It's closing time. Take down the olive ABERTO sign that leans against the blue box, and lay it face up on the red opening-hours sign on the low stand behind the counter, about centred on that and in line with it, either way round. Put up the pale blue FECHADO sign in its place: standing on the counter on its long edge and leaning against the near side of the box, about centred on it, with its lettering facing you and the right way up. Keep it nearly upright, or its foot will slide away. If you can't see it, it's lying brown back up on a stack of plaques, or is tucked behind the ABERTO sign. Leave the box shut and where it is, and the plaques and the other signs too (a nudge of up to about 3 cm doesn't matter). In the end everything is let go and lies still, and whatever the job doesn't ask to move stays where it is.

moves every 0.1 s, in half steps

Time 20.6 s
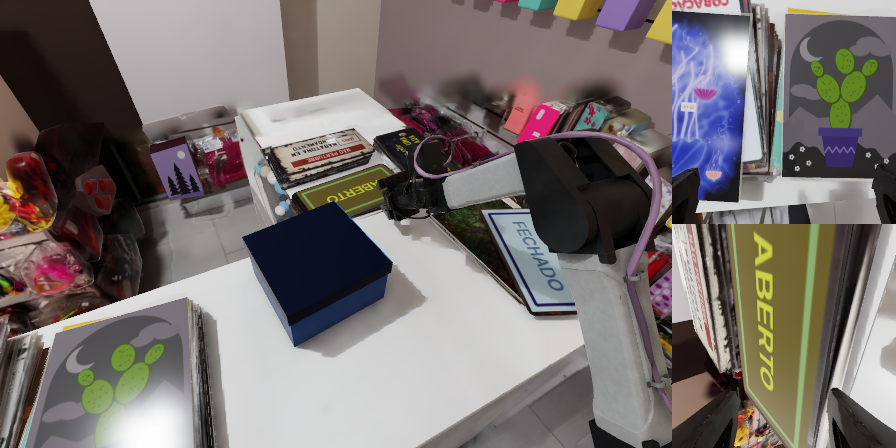C545 R529630409460560569530580449043 L403569268485590542593499536090

R572460439494488499500
R571478432491484500500
R571486428489482499500
R552486439491484500500
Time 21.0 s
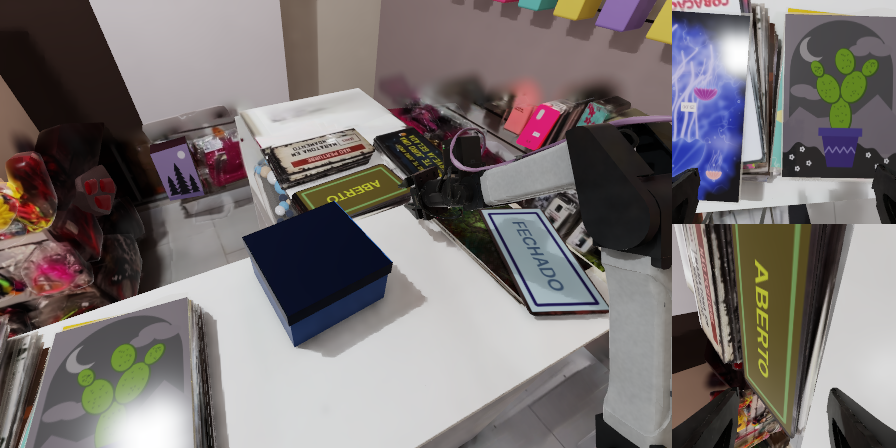C545 R541626403456560567532580449043 L403569268485590542593499536090

R550484440493484501500
R550484433495482502500
R560488423493480501500
R552490434493484501500
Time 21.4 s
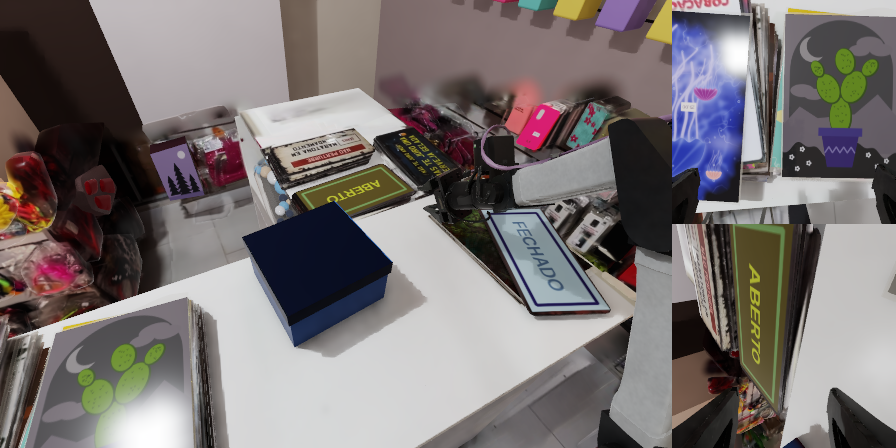C545 R552623397452560564534580451043 L403569268485590542593499536090

R552490434495484502500
R549494428494482504500
R555498415494480504500
R546498429494484504500
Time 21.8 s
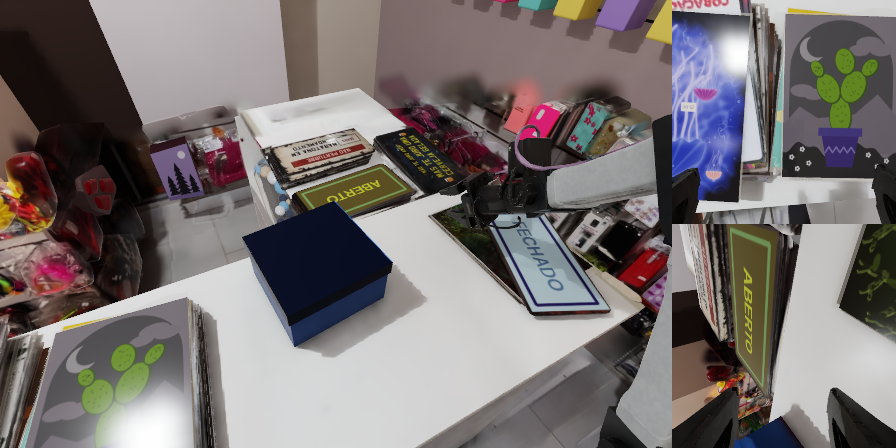C545 R562622391448559562536581454043 L403569268485590542593499536090

R544496428496484505500
R541496424496482505500
R548498415495480506500
R543498425493484505500
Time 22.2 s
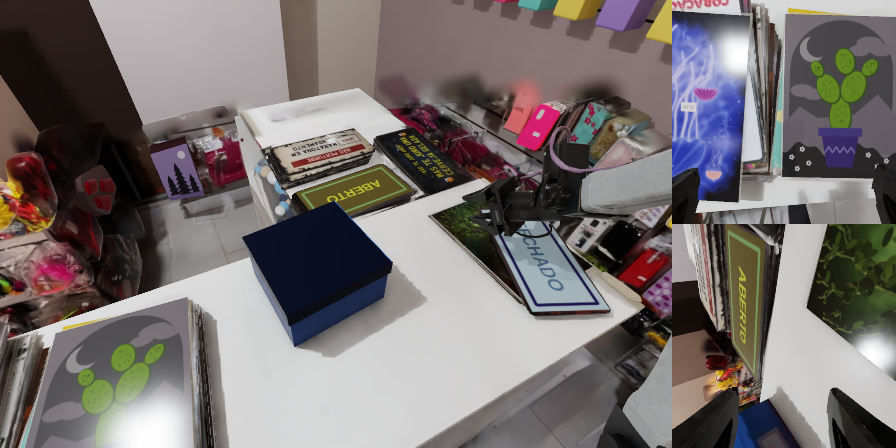C545 R573620385445557561538582457043 L403569268485590542593499536090

R540498424495484506500
R534500417494482508500
R540500408495482511500
R533500418495486511500
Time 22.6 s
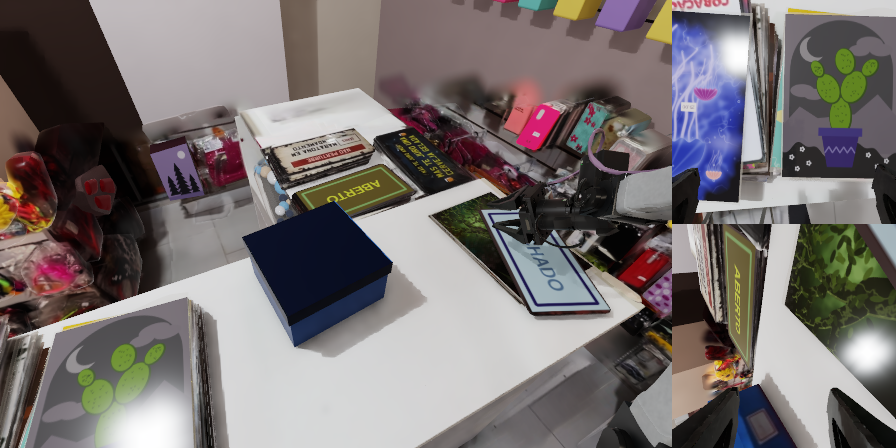C545 R584620378442555559539583460043 L403569268485590542593499536090

R531500417497486512500
R527498413497484512500
R534496408498486513500
R524496418498488513500
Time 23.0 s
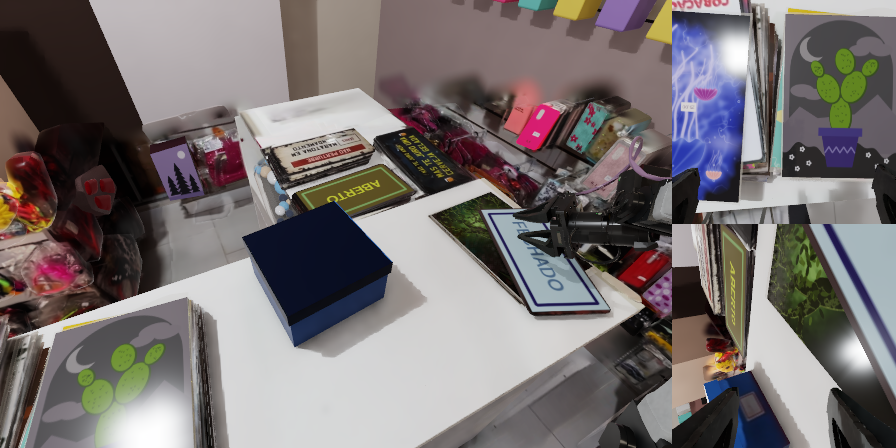C545 R594620370439553559539585463043 L403569268485590542593499536090

R522494419500488513500
R520492418501488516500
R529492414503490517500
R524492427501492516500
